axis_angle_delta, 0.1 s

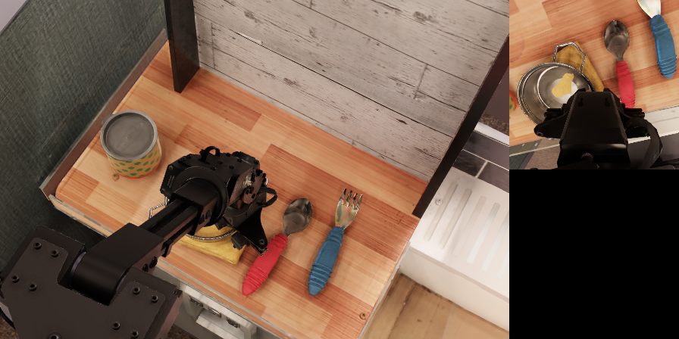R 256 26 36, 3 1 -100, -29 -96 -2, 21. Camera 26 -142 835, 35 21 -91, 53 -85 0

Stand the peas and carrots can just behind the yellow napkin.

position: 0.0 -0.1 0.1; rotation: 0.01 0.53 -0.85 0.4; gripper: 2.2
